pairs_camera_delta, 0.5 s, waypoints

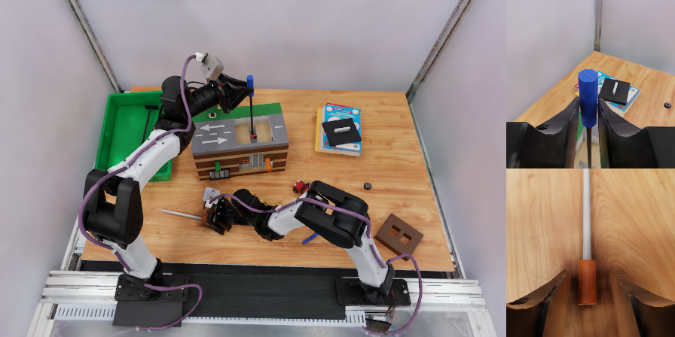R -143 155 1002, -91 1 42, 21 -84 50, 42. L -15 -214 842, 87 -48 12, 48 75 -46, 15. Camera 960, 0 -51 -86

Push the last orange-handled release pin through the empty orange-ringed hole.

R: position x=+1 y=+0 z=+1 rotation rx=+0.1 ry=+0.5 rz=+0.0 grip=-42 | L: grip=-15
